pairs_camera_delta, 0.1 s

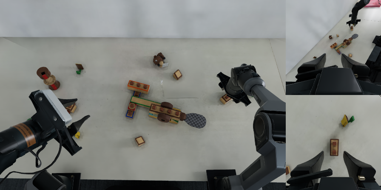R 370 -7 857, 21 26 94, 56 75 -34, 56. L -161 39 505, 46 -30 83, 61 79 -5, 45. Camera 849, 0 -42 -91

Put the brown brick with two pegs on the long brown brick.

R: position x=+1 y=+2 z=+1 rotation rx=-0.3 ry=+0.1 rz=+0.2 grip=-1 | L: position x=+1 y=+2 z=+6 rotation rx=-0.6 ry=+0.2 rz=-0.3 grip=+1
